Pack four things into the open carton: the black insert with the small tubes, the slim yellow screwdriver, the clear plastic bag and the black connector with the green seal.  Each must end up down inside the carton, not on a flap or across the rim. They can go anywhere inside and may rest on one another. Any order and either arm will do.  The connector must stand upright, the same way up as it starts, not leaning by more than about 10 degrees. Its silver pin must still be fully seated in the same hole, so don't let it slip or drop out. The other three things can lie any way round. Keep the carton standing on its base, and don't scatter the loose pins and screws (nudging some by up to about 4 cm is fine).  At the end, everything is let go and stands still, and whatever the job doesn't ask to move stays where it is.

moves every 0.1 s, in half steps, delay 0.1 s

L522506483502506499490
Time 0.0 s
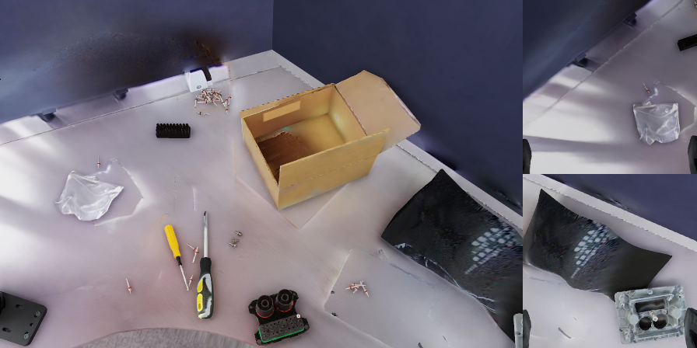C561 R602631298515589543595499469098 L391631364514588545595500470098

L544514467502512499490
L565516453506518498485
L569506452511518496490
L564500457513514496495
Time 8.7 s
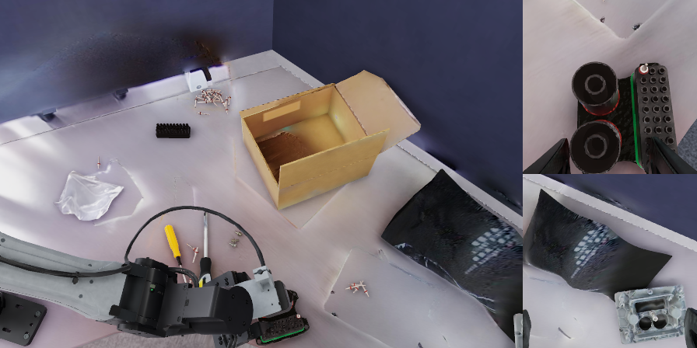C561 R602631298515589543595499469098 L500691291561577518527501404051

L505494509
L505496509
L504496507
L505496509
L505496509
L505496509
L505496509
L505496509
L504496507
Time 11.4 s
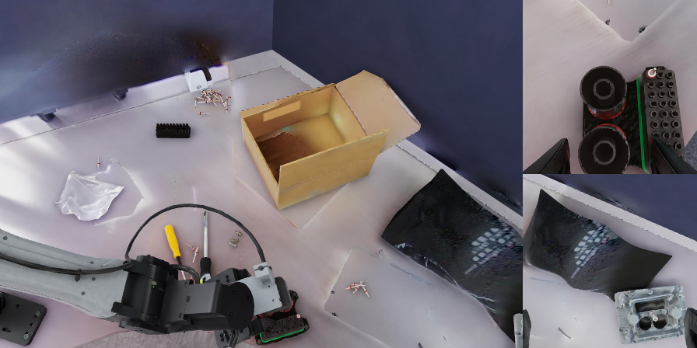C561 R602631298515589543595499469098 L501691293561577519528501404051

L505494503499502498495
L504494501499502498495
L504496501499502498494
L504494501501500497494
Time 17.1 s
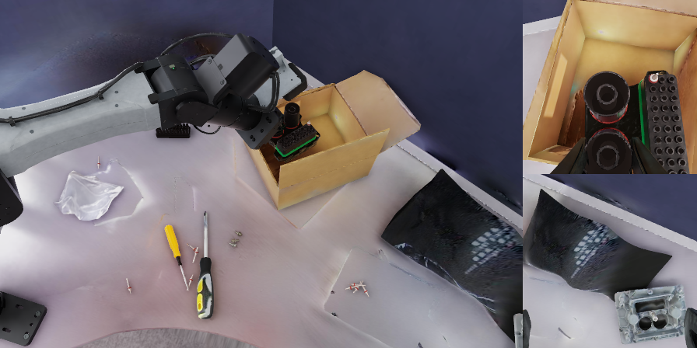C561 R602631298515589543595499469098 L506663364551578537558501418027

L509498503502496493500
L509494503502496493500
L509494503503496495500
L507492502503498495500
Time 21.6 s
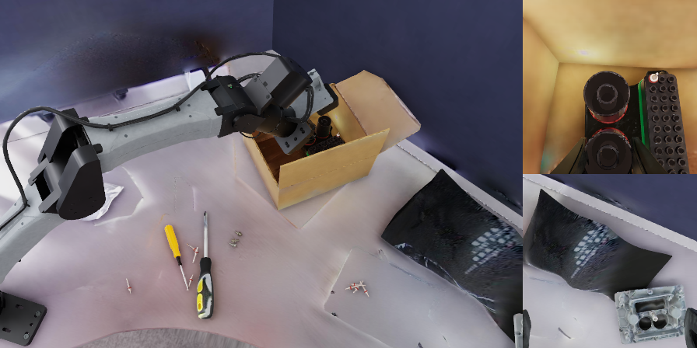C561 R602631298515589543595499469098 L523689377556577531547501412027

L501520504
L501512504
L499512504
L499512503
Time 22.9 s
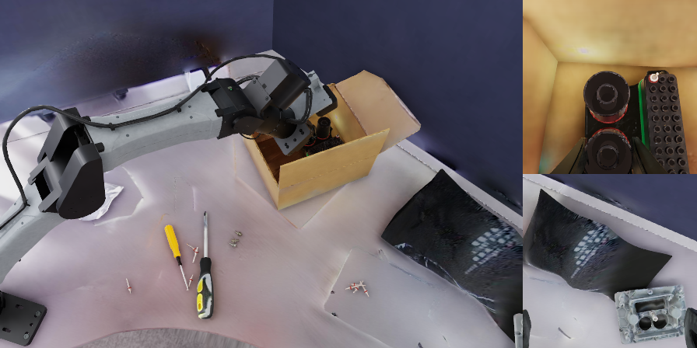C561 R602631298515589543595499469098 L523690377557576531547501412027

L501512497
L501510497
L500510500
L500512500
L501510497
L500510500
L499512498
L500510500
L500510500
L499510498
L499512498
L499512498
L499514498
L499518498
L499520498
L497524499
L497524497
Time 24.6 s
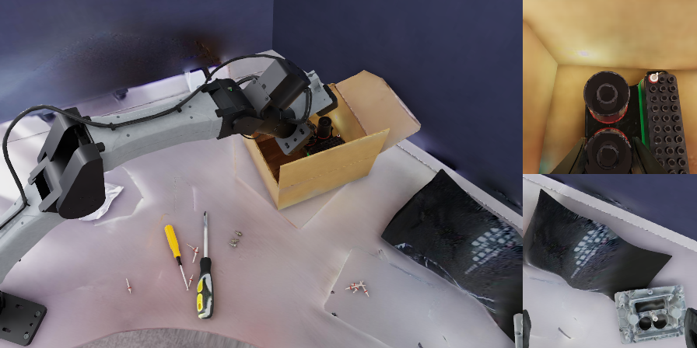C561 R602631298515589543595499469098 L524690378558575531547501412027

L497522497
L494522495497502505500
L494524495497502505500
L494522495497502505500
L494522495497502505500
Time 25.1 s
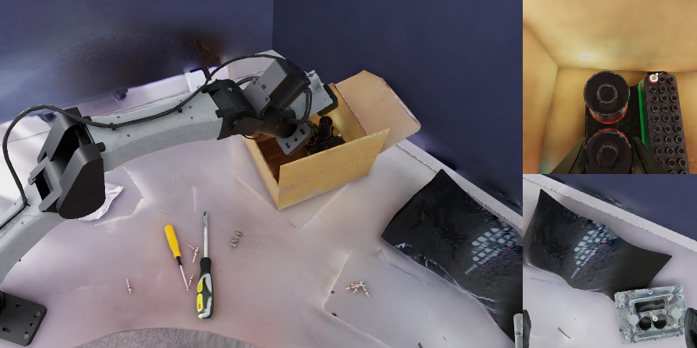C561 R602631298515589543595499469098 L524690378559575532547501412027

L494522495495502506500
L494524495495502506500
L492522496495502506500
L494522495495502506500
L494522495495502506500
L494522495497502505500
L494522495497502505500
L492522496495502506500
L492522496495502506500
L494522495495502506500
L492522496495502506500
L494522495495502506500
L494522495495502506500
L492522496495502506500
L492522496495502506500
L492524496495502506500
L492522496495502506500
L494522495497502505500
L494522495495502506500
L495518497495502506509
L497512497497502505500
L497508499495502506514
L500502500495502506507
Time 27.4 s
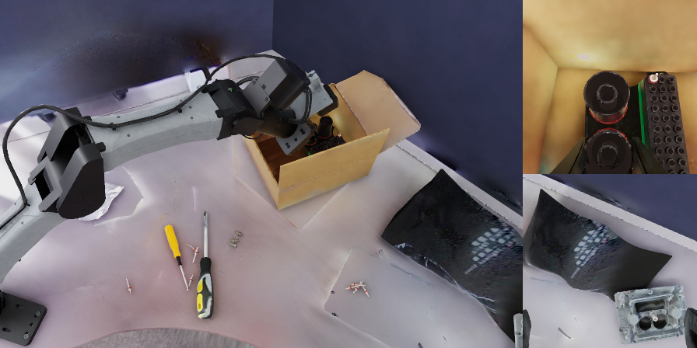C561 R602631298515589543595499469098 L525690378559574531546501411033

L497502499495502506506
L492508496496502508500
L487512493495502510500
L489506493494502508500
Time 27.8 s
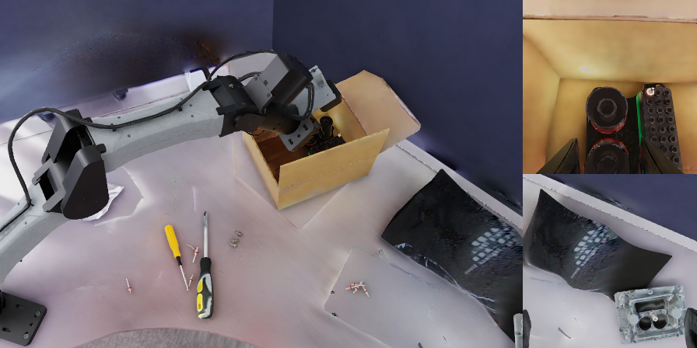C561 R602631298515589543595499469098 L526688378560574532546501411039

L490486495496502508514
L491472497494502508514
L485452492496500508507
L477444488496500508500
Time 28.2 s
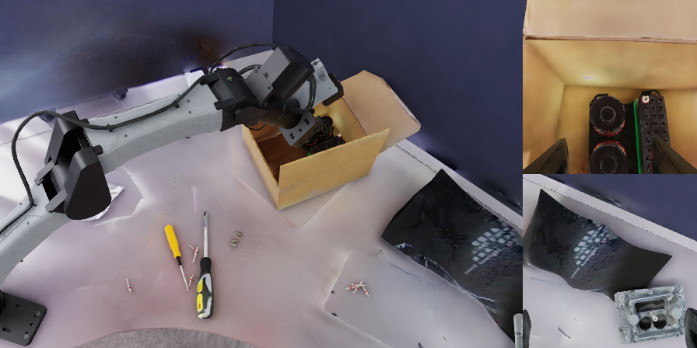C561 R602631298515589543595499469098 L527679379562572533546501411052

L446456468491498513500
L428446457491494513500
L411436450493494513500
L417408455499494503500
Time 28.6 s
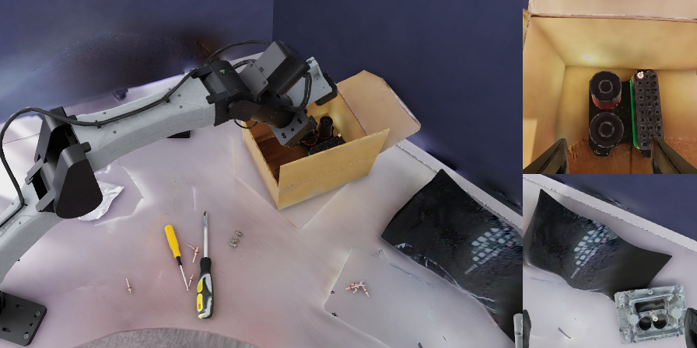C561 R602631298515589543595499469098 L518680374554580528547500412052

L424404457502494499500
L449428472
L446456473501498502500
L434476468496502508500
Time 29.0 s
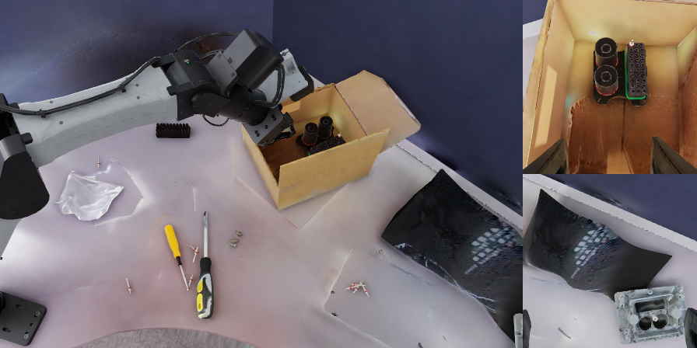C561 R602631298515589543595499469098 L509668369555578530548500412052

L412486458494504514500
L407478462494508514500
L402476461494512514500
L404486461492514515500
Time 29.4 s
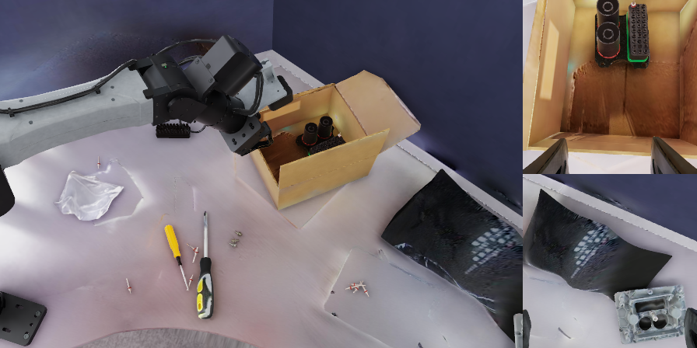C561 R602631298515589543595499469098 L496669364549583526546501411052

L403504459491518518500
L403514457490524522500
L401518457488526523500
L422510464491522518500
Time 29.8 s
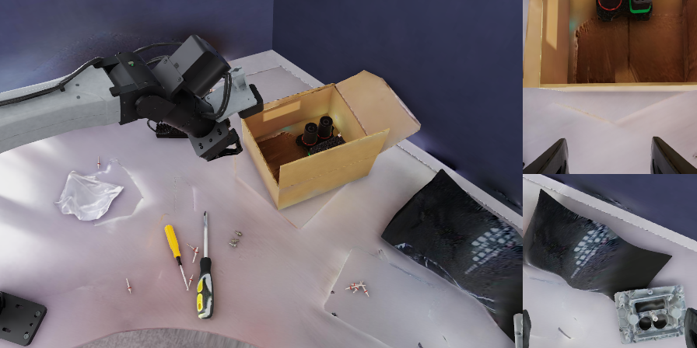C561 R602631298515589543595499469098 L483673361544588520539501408052

L421510462491524518512
L418512458491528519512
L405520456491530524506
L421512462491524519500
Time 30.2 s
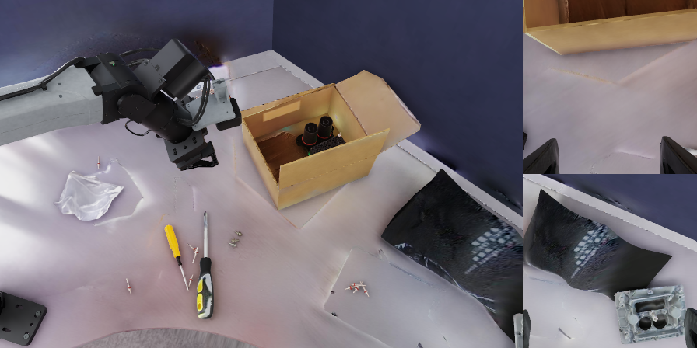C561 R602631298515589543595499469098 L472676358538592513530501404064

L419512462491526519512
L416512459492528521512
L402518455491532526506
L394520455490534528512
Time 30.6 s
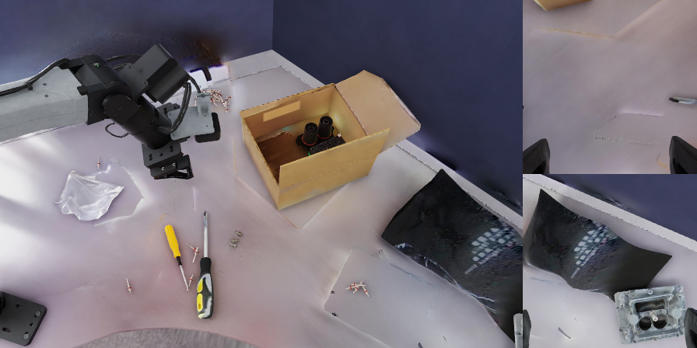C561 R602631298515589543595499469098 L462680356531595508519502402075

L393520453492534528512
L392522454492534528507
L392522454492534530512
L390520457495534531512
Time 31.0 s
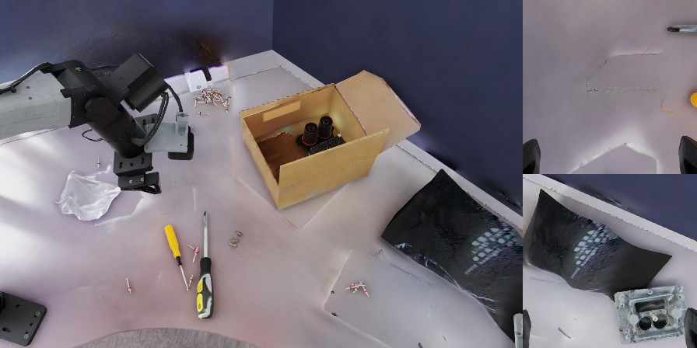C561 R602631298515589543595499469098 L448685352521598502504501400092

L397518459496532528506
L404514461496530526500
L416508465497526524500
L427506468496522522500
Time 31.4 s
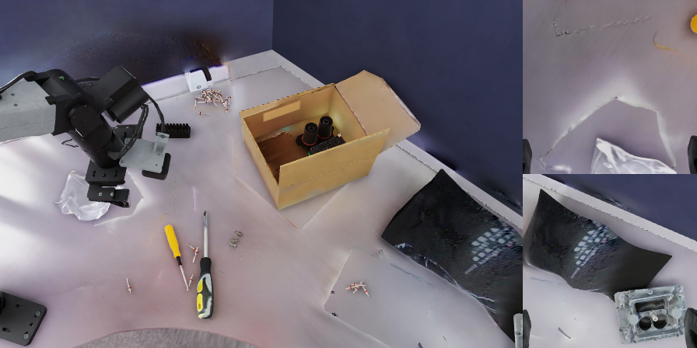C561 R602631298515589543595499469098 L436689350511599501491502400098

L436504468496518520500
L449500472495514516500
L454498472494510514500
L456498474494510514500
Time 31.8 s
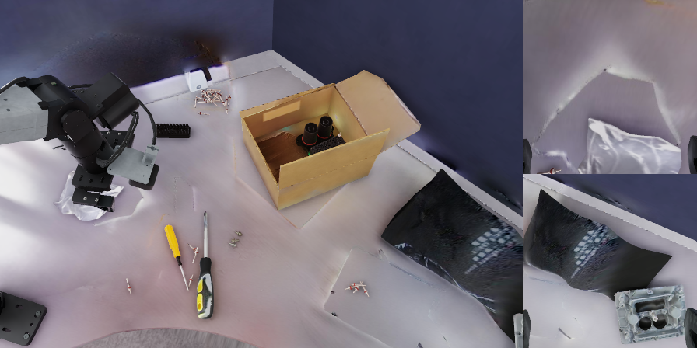C561 R602631298515589543595499469098 L432691349506600502484502401098

L456500472494508514500
L458500471493508513500
L458500471493508513500
L459498475495508512500
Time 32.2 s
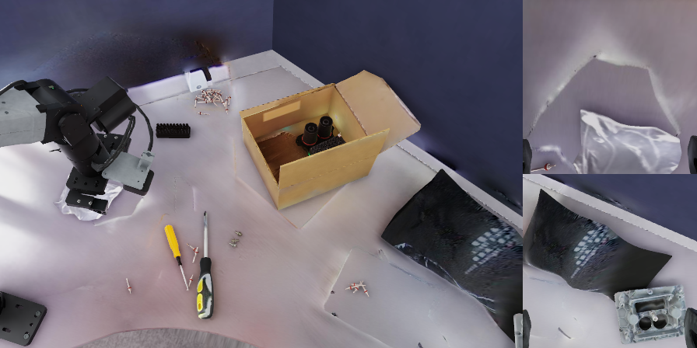C561 R602631298515589543595499469098 L428692347503600501480502402098

L466496477495506510500
L470494478495504510500
L475492479494502508500
L476492478494502508500
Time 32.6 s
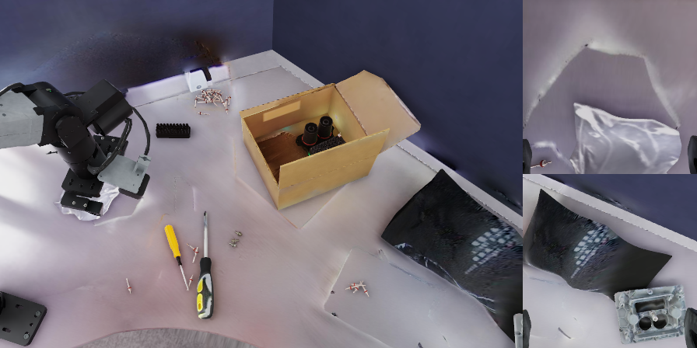C561 R602631298515589543595499469098 L427693347501600502478502402098

L476492476494502506500
L476492476494500506500
L476492476494500506500
L478492477492500507500
